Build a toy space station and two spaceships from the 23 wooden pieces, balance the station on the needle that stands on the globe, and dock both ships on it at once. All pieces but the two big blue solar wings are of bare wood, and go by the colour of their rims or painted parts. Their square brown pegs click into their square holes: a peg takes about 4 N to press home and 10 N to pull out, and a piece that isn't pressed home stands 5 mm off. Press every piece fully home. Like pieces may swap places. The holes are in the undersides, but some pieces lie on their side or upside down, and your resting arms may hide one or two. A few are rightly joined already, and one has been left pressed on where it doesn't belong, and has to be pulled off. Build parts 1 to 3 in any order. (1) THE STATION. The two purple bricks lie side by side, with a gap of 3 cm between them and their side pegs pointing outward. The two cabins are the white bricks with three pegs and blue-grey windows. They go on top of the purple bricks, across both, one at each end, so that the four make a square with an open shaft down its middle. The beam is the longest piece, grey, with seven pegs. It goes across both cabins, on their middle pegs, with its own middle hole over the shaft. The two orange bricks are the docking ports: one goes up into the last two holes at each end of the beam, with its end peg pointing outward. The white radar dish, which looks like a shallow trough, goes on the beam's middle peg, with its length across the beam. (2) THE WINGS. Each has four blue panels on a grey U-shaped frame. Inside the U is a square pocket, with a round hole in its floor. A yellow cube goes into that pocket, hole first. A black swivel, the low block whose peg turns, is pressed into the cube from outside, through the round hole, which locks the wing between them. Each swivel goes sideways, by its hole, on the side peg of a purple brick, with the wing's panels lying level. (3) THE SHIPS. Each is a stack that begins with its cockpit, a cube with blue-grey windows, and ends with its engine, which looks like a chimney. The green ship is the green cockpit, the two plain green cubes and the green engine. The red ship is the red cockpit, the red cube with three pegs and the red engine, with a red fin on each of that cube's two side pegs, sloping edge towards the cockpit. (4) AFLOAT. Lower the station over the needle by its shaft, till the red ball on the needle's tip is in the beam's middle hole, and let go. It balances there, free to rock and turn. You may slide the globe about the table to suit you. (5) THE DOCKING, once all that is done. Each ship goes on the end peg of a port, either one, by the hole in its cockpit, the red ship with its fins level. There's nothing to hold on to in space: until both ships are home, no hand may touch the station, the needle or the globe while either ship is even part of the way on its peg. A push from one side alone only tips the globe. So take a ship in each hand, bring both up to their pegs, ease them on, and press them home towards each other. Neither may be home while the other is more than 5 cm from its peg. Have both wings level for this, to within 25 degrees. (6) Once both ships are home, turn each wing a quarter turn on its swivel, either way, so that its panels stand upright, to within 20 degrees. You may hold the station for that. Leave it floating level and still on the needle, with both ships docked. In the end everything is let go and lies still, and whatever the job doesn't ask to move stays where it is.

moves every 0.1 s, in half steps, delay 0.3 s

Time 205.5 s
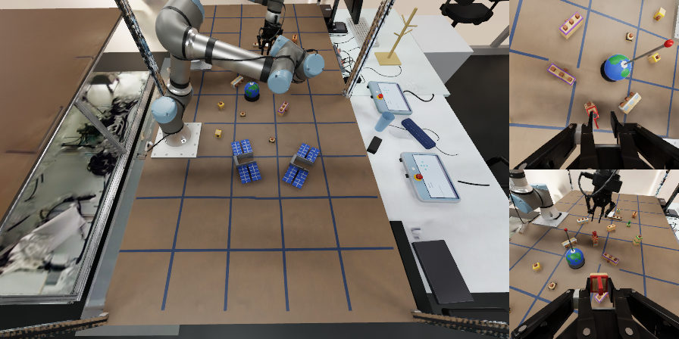C560 R537678484480569569596501527031 L514697565482597482405478478031

L476476555521470483500
L484484537514482489500
L491492520507490494500
L497496512503494497500
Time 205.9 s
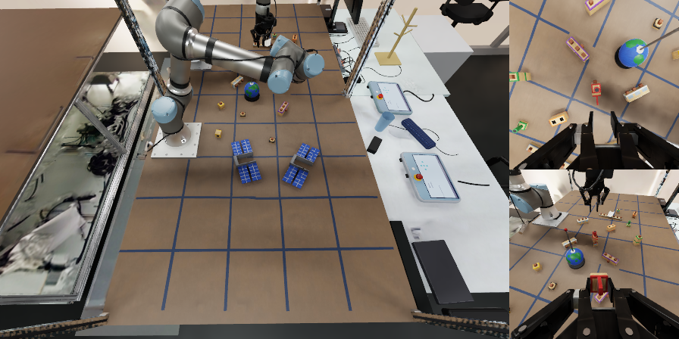C560 R537678484480569569596501527031 L508692576496600496411495456031

L499498506
hold
hold
hold
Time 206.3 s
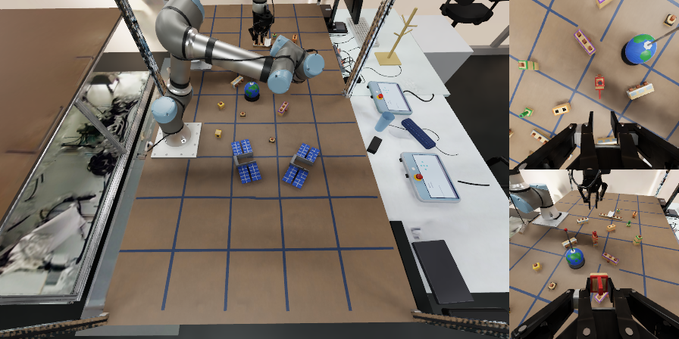C560 R537678484480569569596501527031 L507690580500600500413500450031

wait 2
L503522497
L510576498
L512644497
L507702499
L496722498
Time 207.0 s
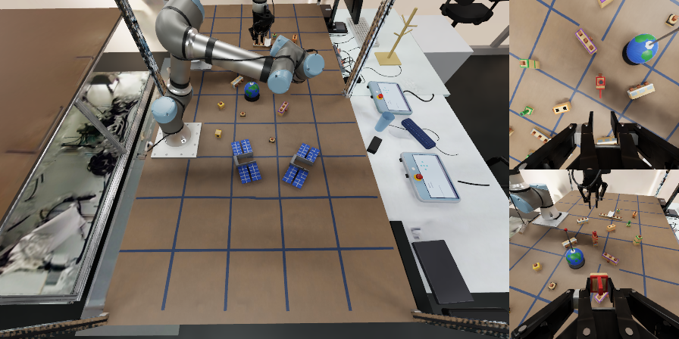C560 R537678484480569569596501527031 L507691580500600500414500449031

L489696500
L487640501
L487586501
L491546500
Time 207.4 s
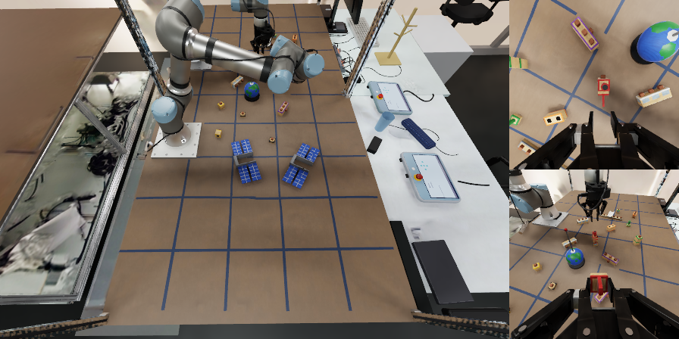C560 R537678484480569569596501527031 L509711580500600500414500449031

L496522500
L498512499
L498506499
hold
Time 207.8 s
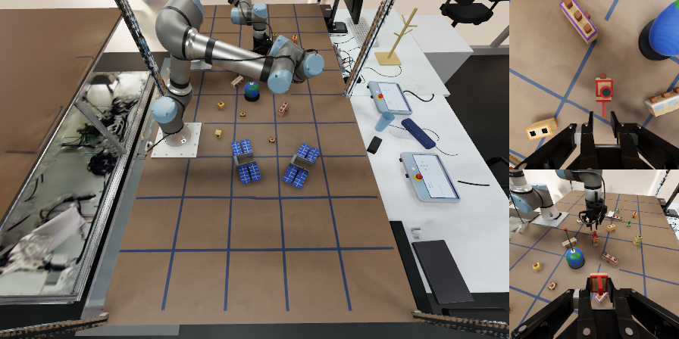C560 R537678484480569569596501527031 L507724580500600500414500449031

hold
hold
hold
hold
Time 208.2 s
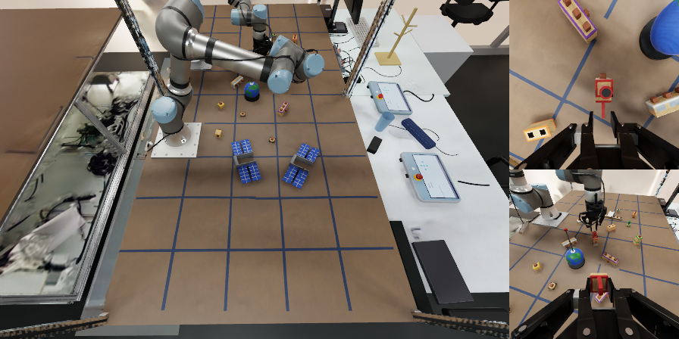C560 R537678484480569569596501527031 L507725580500600500414500450031

L499506493
L498514488
L498524488
L498532490
L499534493
L499534497
L501532498
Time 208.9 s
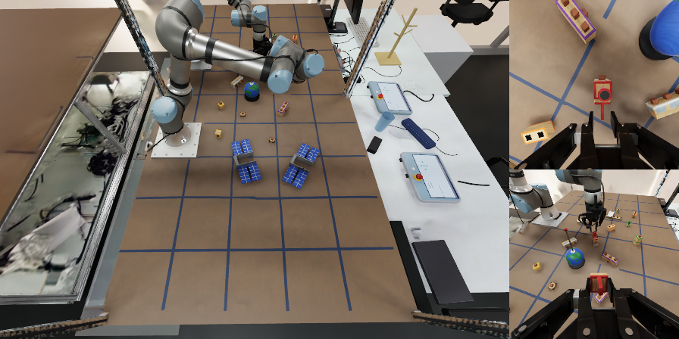C560 R537678484480569569596501527031 L507727579500600500414500450031

L500530500
L500524500
L500520500
L500514500
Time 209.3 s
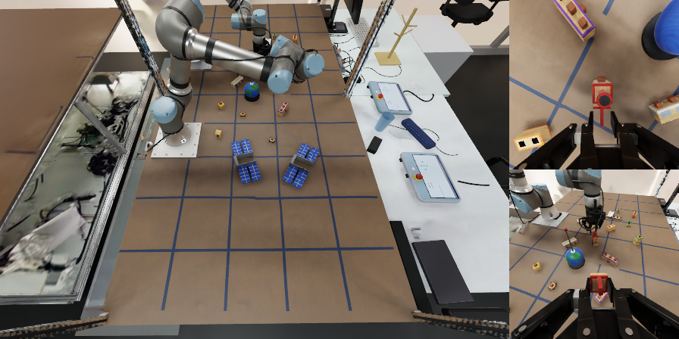C560 R537678484480569569596501527031 L507731579500600500414500450031

L500512500
L500508500500500500469
L500504500500500500469
L500502500500500500469
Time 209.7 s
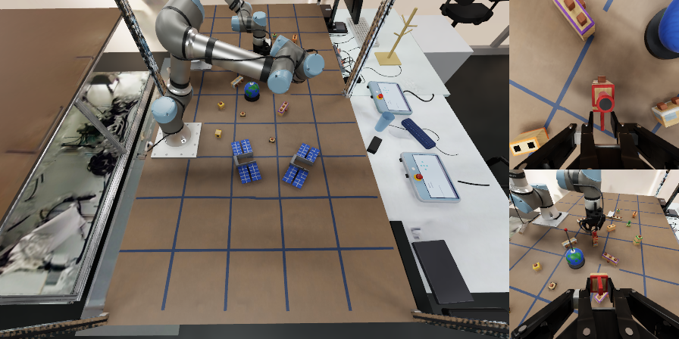C560 R537678484480569569596501527031 L507733579500600500414500450031

hold
L500500500500500500480
L500500500500500500494
L500500500500500500494
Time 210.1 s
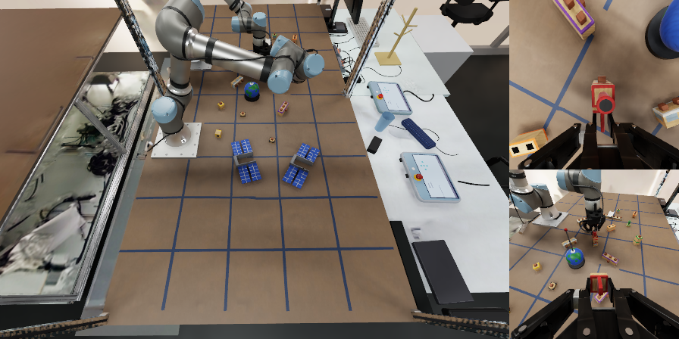C560 R537678484480569569596501527031 L507734579500600500414500450013

L500500500500500500494
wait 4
L500460500
L500420500
L500422500
L503434499
L503458499
L503476499
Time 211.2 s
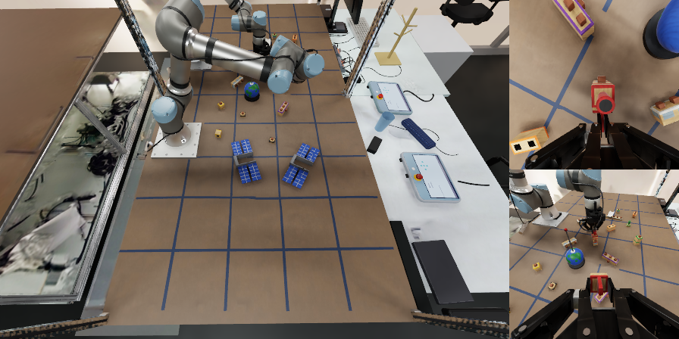C560 R537678484480569569596501527031 L506731579499600500414499450006

L503486499
L503492499
L503494499
L500498500
